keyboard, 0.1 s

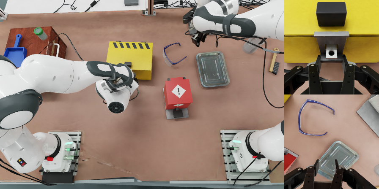R 291 830 586, 13 99 -9, 76 -4 65, 42. L -127 955 439, 6 67 74, 100 0 -8, 45. Camera 1038, -4 95 32, 100 5 0

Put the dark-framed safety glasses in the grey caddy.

R> a11 f5 e1 j1 L> d1 r2 s1 x40
